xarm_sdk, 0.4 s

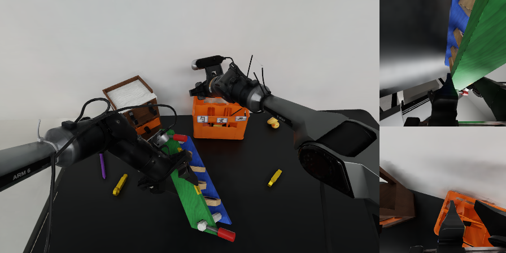R 575 -3 189, 73 23 -64, 29 -96 0, 43. L 233 67 180, -13 -60 -79, 18 -80 58, 51. Camera 27 36 628, 65 3 -76, -1 -100 -4
right.set_servo_cartesian([574.5, -3.0, 188.7, -179.8, -50.1, 16.8])
right.set_gripper_position(370)
left.set_servo_cartesian([232.9, 67.4, 180.3, 144.0, 12.1, 4.2])
left.set_gripper_position(434)

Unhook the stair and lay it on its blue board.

right.set_servo_cartesian([574.8, -3.3, 188.8, -179.9, -50.1, 16.9])
left.set_servo_cartesian([214.8, 28.0, 178.9, 152.3, 24.8, 20.3])
left.set_gripper_position(86)
